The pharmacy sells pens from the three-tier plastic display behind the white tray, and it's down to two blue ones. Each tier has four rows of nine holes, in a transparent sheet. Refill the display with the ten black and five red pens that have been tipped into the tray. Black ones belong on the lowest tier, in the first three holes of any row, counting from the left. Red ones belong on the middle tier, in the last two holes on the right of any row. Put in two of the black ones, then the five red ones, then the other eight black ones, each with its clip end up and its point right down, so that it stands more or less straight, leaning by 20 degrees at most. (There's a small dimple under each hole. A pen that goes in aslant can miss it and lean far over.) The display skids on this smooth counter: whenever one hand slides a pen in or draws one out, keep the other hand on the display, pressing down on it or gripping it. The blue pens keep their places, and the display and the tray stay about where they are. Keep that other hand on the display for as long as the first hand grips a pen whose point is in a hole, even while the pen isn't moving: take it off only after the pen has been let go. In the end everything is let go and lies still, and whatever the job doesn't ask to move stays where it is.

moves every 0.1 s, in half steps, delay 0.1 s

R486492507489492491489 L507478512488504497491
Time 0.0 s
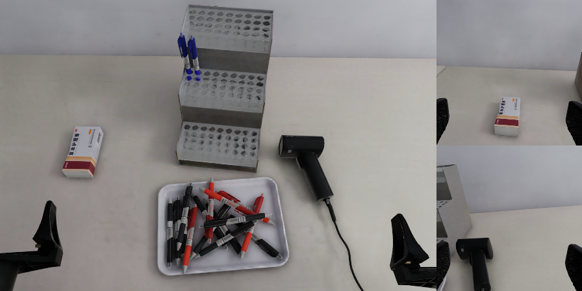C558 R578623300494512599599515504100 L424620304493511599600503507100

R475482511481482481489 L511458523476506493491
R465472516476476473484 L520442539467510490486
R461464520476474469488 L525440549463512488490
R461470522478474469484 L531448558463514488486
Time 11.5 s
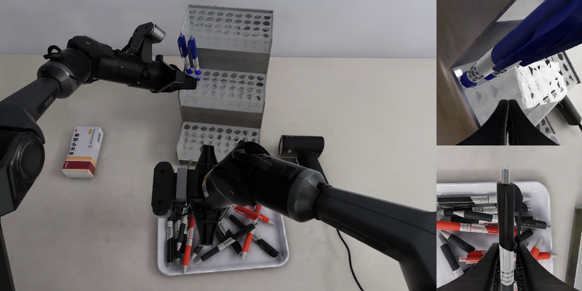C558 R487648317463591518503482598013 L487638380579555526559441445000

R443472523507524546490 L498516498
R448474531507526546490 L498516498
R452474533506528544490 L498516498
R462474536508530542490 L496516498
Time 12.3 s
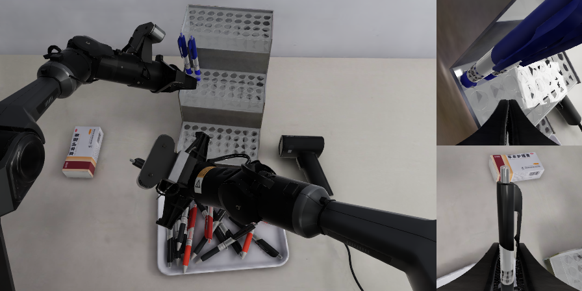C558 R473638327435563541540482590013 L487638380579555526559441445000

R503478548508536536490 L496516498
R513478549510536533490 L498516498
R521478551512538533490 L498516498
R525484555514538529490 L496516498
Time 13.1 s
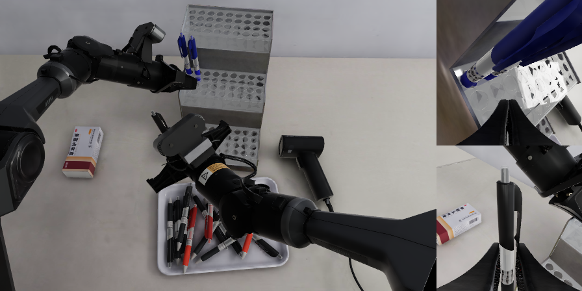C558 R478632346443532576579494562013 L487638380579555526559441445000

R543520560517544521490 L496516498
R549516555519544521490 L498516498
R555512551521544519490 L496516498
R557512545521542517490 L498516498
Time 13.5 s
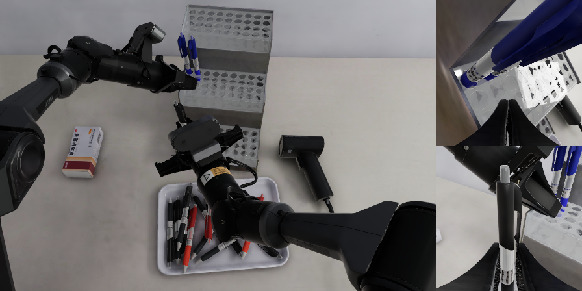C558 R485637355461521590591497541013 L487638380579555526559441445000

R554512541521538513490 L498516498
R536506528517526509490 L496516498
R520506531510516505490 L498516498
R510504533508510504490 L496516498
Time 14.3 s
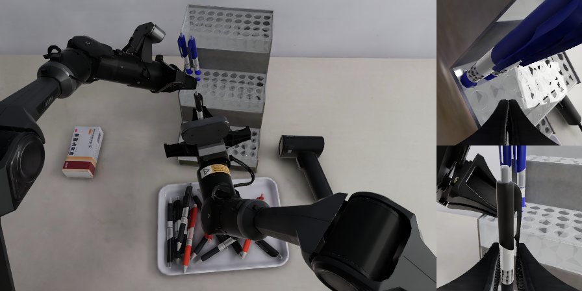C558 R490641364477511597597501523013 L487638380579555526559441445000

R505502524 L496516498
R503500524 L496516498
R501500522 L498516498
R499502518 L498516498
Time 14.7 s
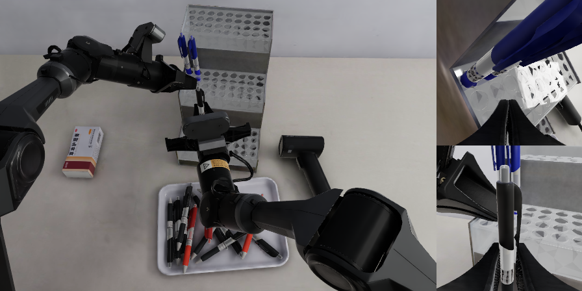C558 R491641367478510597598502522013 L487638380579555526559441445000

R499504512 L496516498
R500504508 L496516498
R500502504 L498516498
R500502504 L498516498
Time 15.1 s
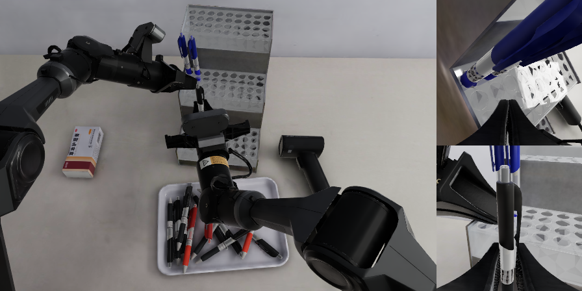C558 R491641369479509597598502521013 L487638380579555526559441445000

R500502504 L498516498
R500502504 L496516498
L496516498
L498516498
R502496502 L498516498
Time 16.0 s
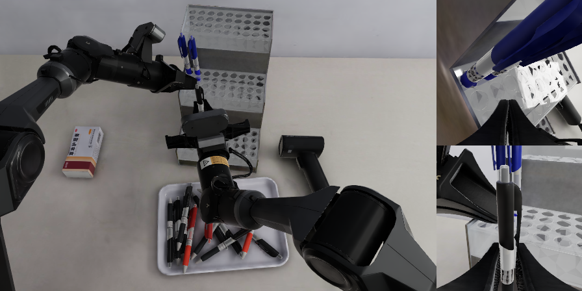C558 R491642369478509597598500522013 L487638380579555526559441445000

L496516498
L498516498
R502506500506500506490 L498516498
R504512502515500513490 L496516498
R504522502513500513490 L498516498
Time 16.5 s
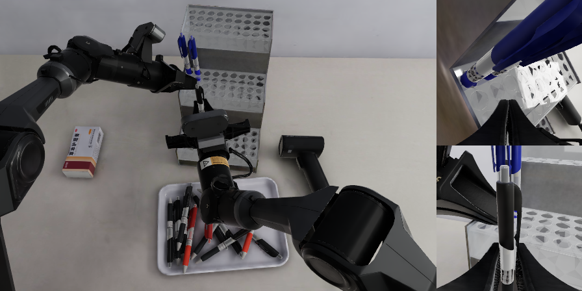C558 R491642369478506597598500522013 L487638380579555526559441445000

R504530500507500510490 L498516498
R502534500502500506490 L496516498
R502534500 L496516498
R500528500 L498516498
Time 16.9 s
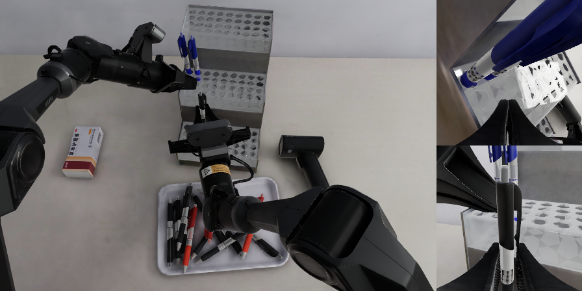C558 R491646369478501598597503522013 L487638380579555526559441445000

R500522500 L498516498
R500516502 L496516498
R500516500 L498516498
R500512500 L498516498
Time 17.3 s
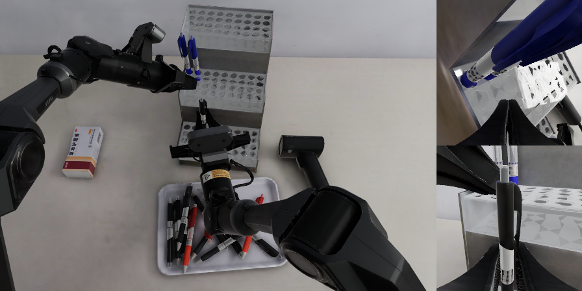C558 R491651369478501598597503522013 L487638380579555526559441445000

R500514500 L496516498
R500514502 L496516498
R500512502 L496516498
R500508500 L498516498
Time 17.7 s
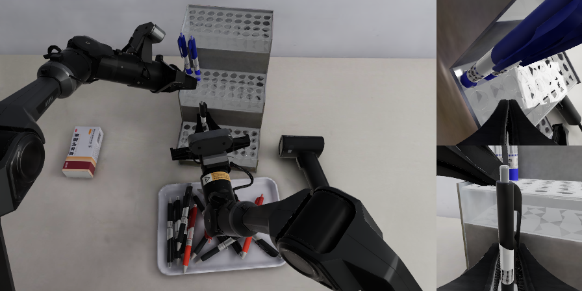C558 R491652369478500598597503522013 L487638380579555526559441445000

R500508500 L496516498
R502508500 L496516498
R502508500 L498516498
R500508500 L498516498
R500508500 L496516498
R500506500 L496516498
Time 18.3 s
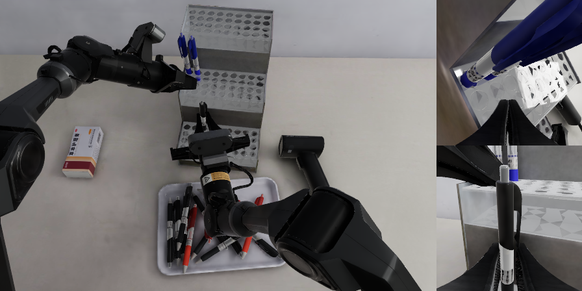C558 R491652369478499598597504522013 L487638380579555526559441445000

R502506500 L498516498
R500506500 L498516498
R500506500 L496516498
R500506500 L496516498
R500506500 L498516498
R500506500 L498516498
R500506500 L496516498
R500504500 L496516498
R500504500 L498516498
R500504500498500498514 L498516498
R500504500498500500511 L496516498
R500504500498500500507 L498516498
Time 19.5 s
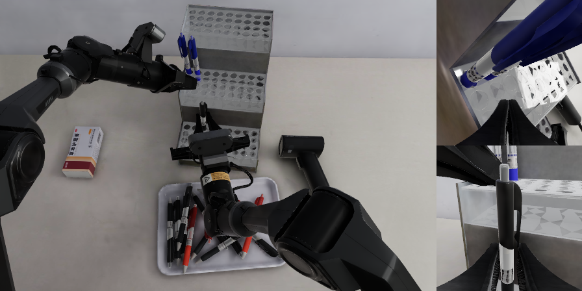C558 R491653369478500598597504522019 L487638380579555526559441445000

R502492500 L498516498
R502484500 L498516498
R502484500 L496516498
R505482486 L496516498
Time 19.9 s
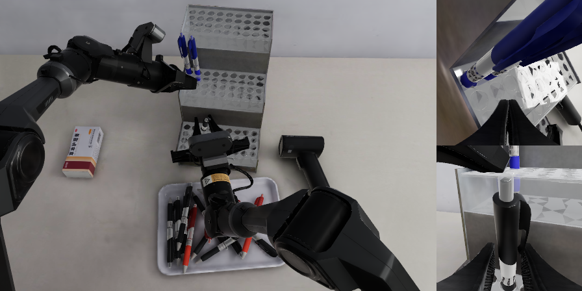C558 R491655369477502597597504522023 L487638380579555526559441445000

R508480469 L498516498
R513478453500498500500 L498516498
R513476443496494498500 L496516498
R515456449498484494500 L498516498
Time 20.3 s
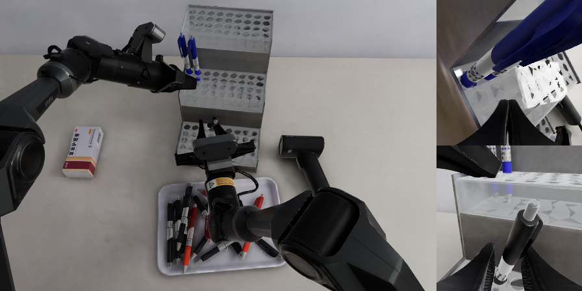C558 R494653364478504597597504522023 L487638380579555526559441445000

R520438461501476490500 L498516498
R522424469507466486500 L498504498500500502500
R529422476509462481500 L498492500
R521446485507472486500 L498492500500500500500
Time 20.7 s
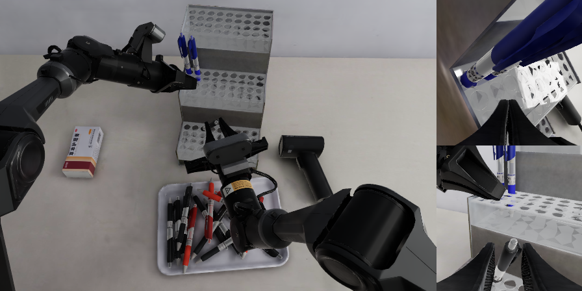C558 R498643359466504594594498534023 L487638380579555526559441445000

R523454477507470484500 L498484500
R528456466507466480500 L498476500
R532460468511462473500 L490462501
R531466476512462471500 L484450503
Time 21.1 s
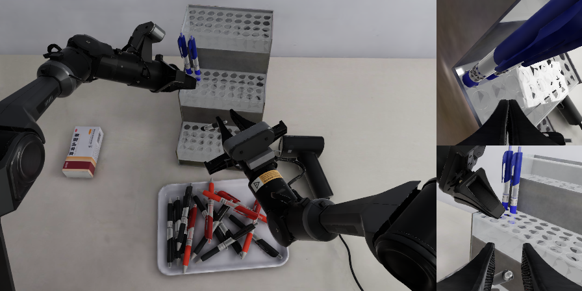C558 R504634356451504587586487549023 L486638380578557526560441446000

R529478482514462469500 L460440504
R531488484514464467500 L440430505
R537500480512466463493 L445432485500504500514
R541508476510468461493 L458438462496506506507
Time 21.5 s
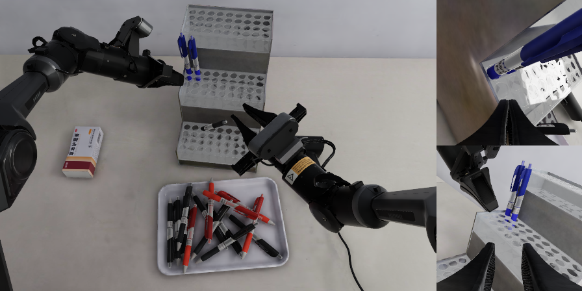C558 R511630354436507576572470563022 L478637381577559525562441448002

R535518478508472465490 L492444434493510512509
R529524482506474468493 L515450415491512515505
R523526487506478472500 L529456408491512517500
R522530495505480474500 L535464404491512517508
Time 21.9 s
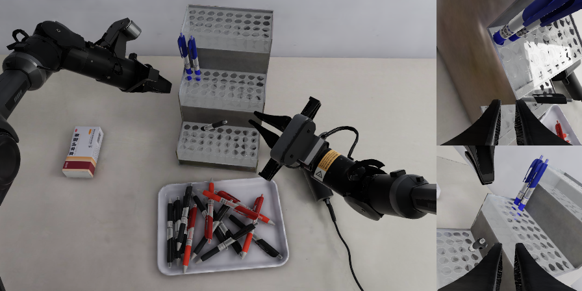C558 R518633351426517565552454572011 L474636371570569517567444451012

R516530503507480474500 L535466402491512517508
R515532509507480474500 L531468404491512519500
R508528508503486482500 L524464435497508510500
R514534507501488480490 L530472436497510512500
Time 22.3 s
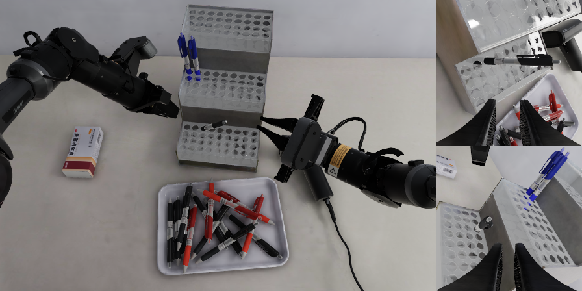C558 R521636352422524558538445574011 L478637357562578508571449451020

R521540509501486478490 L538482430495514514500
R527548513503484474500 L542488422493516516500
R531552512502482472500 L546494419493518518500
R537556512502484470500 L543496417495520518500
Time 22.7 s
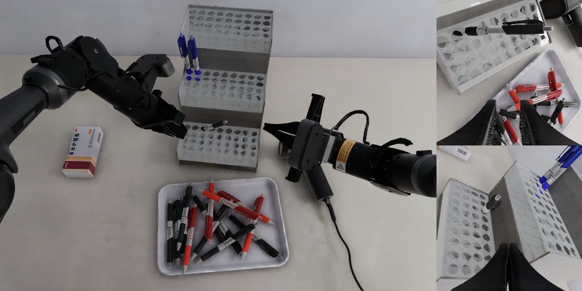C558 R524641353421532553526440576000 L481640348554584500572453449020

R537554512502484472500 L542494422495518518500
R525538509501490480500 L538494420497520520500
R512522503499494490500 L536496420499520522500
R504510502 L530494426499518520500
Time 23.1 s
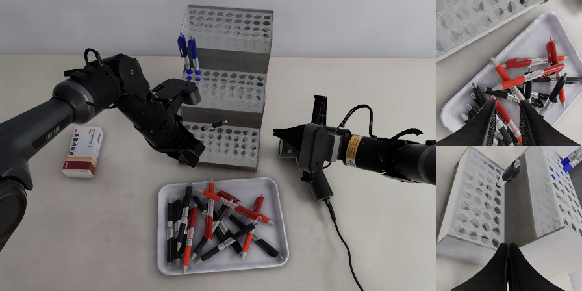C558 R529648355422541547512436576000 L487646334539592489572462442020

R502508502 L528496426501518522500
R500506502 L528498424503520524500
R500506502 L525492439503518518500
R500504502 L533498444505520520500
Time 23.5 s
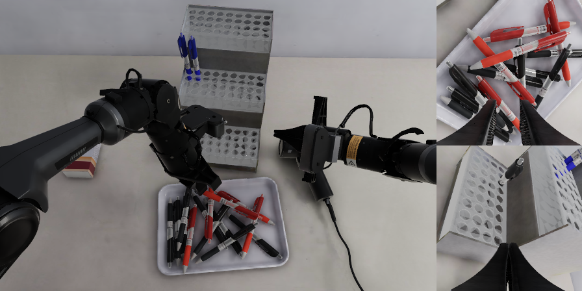C558 R529648355422542547511436576000 L491651323522596484570473433020

L541506446507522522500
L534504456507516518500
L538506460507518516500
L538504464509518514500
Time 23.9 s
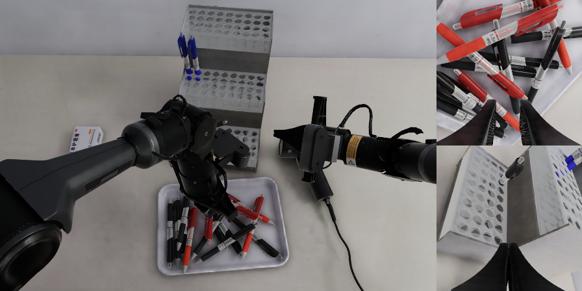C558 R529648355422542546511436576000 L495655316509598485565483426020

L538504468509518514500
L533494476508512508500
L529490482508508504500
L527488482508508504500
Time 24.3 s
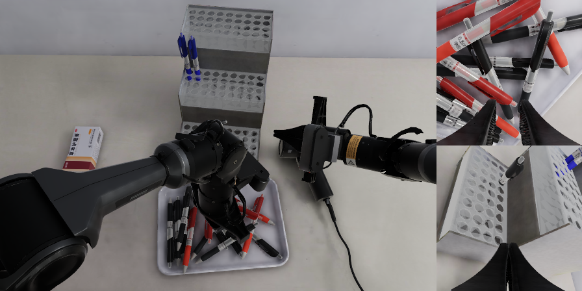C558 R529649355422542546511436576000 L499660311497599488558492419020

L527488484508508504500
L527486484508508502500
L525484487506506500500
L525482487506504500500
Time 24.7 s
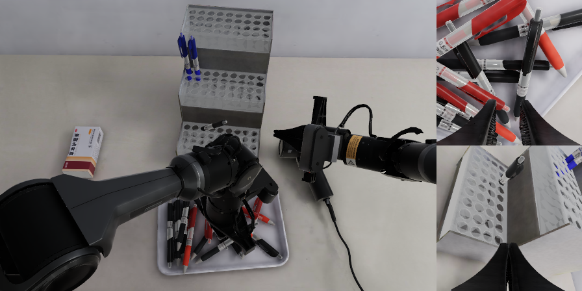C558 R529649355422542546511436576000 L500662309492599490554496416020

L525482489506504500500
L525482487506504500500
L521480489504504498500
L518476491
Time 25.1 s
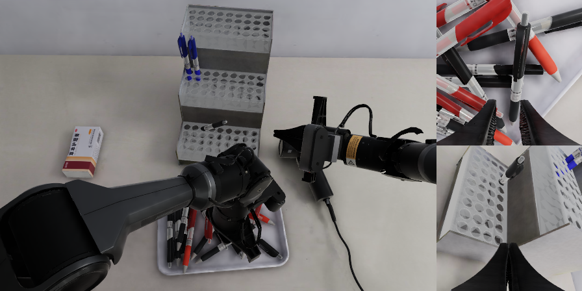C558 R529649355422542546511436576000 L502664307488599493551500414020

L514474495
L514472497502498494500
L514472497502498494500
L510476495
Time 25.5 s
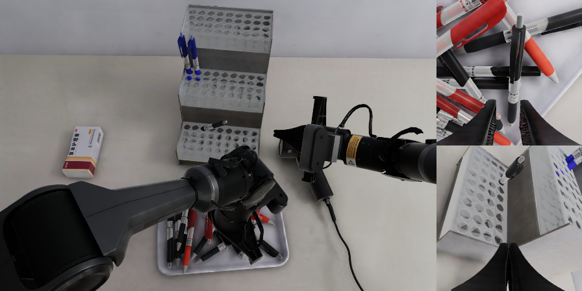C558 R529649355422542546511436576000 L503664307488599493551500414020

L508480496
L504486498
L504492498
L502498498
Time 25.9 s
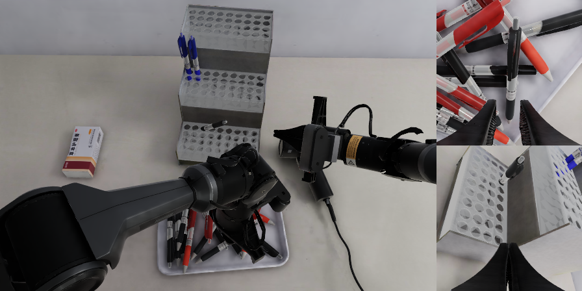C558 R529649355422542546511436576000 L504661307490599494551500414020

hold
hold
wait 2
L496520496502502498500
L494538494504502496500
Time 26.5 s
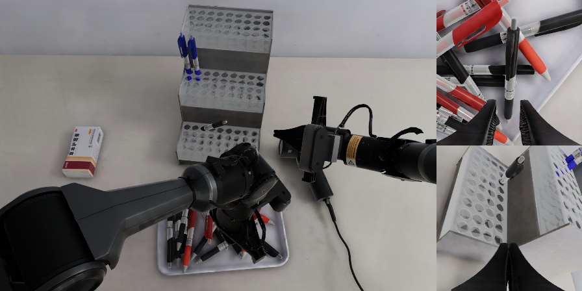C558 R529649355422542546511436576000 L503661306490599494551500414020

L494550492506502494500
L496552494506502492500
L500544498506502494500
L500538500
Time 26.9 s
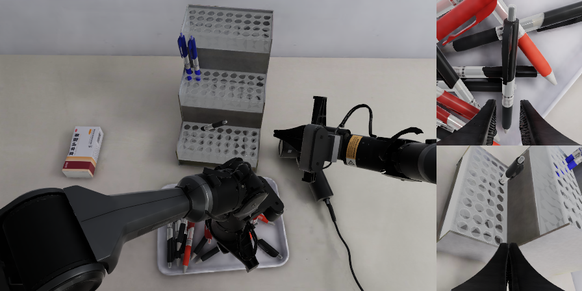C558 R529649355422542546511436576000 L502669305493600496551500414020

L502532502
L498534500
L496528500
L496522500
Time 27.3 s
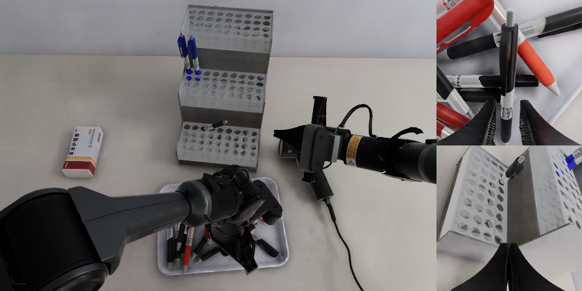C558 R529649355422542546511436576000 L502671305495600497551500414020

L496516500
L498516500
L498516500
L496514500
L496512500
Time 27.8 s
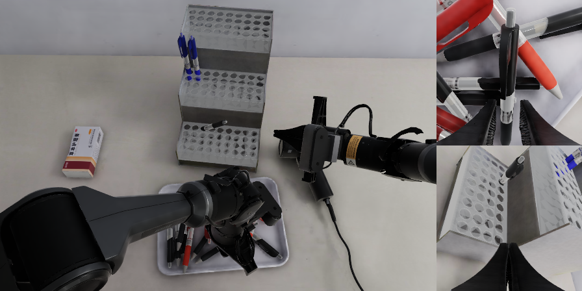C558 R529649355422542546511436576000 L502672305494600497551500414020

L498506500
L498504500500500500480
L500502500500500500480
L500500500500500500491
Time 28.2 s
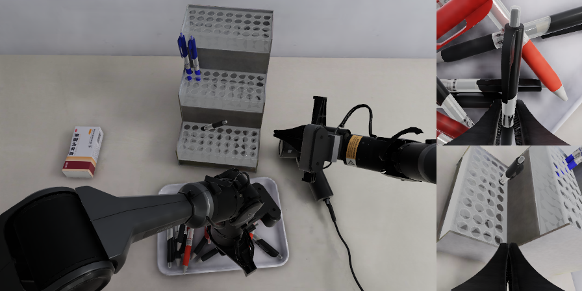C558 R529649355422542546511436576000 L502673305494600497551500414010

L500500500500500500491
L500500500500500500491
L500478500
L498454500
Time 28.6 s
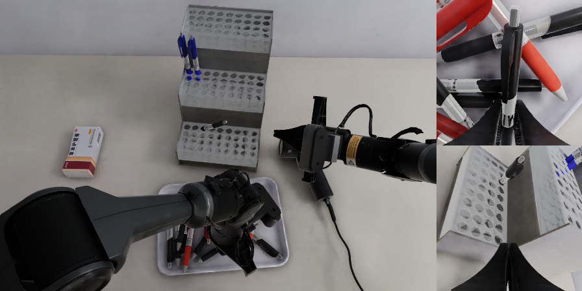C558 R529649355422542546511436576000 L502673305494600497551500414010

L498424500
L502400500
L502422502
L498454500
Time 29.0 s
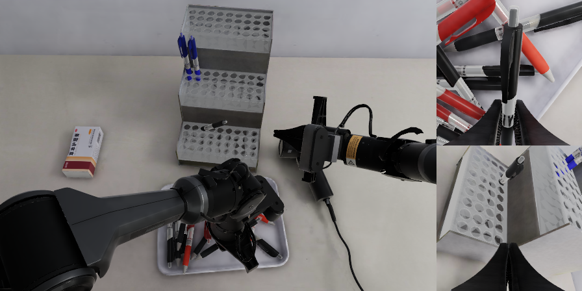C558 R529649355422542546511436576000 L503663305495600497550500414010

L498478500
L498484500
L498484502
L500484502
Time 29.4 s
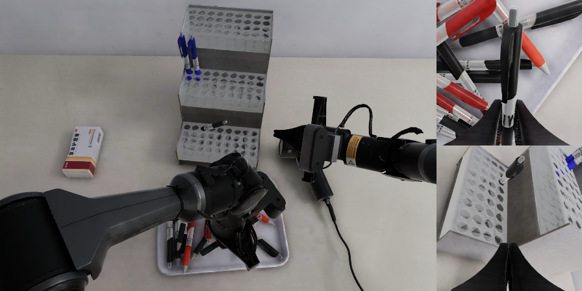C558 R529649355422542546511436576000 L502662304494600497550500414010

L500486502
L502492502
L500496500
hold
